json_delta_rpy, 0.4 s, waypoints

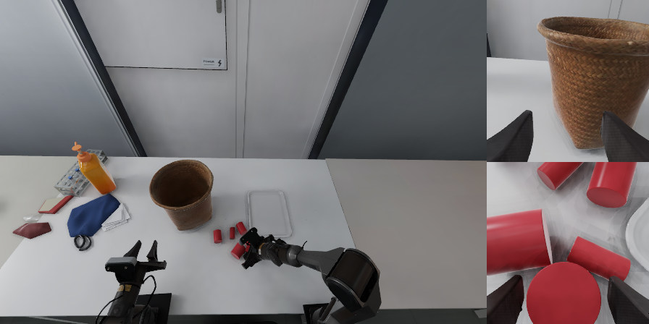R 235 -66 37, 33 32 -89, 71 -71 0, 66. L 191 297 212, 99 0 -15, 1 -100 4, 53. Camera -59 -5 897, 68 -2 -73, 0 -100 3

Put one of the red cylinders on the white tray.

{"right": {"position": {"x": -0.6, "y": 1.5, "z": -4.2}, "rotation": {"roll": -0.2, "pitch": 0.4, "yaw": 0.2}, "grip": 0.67}, "left": {"position": {"x": 0.0, "y": 0.1, "z": 0.0}, "grip": 0.54}}
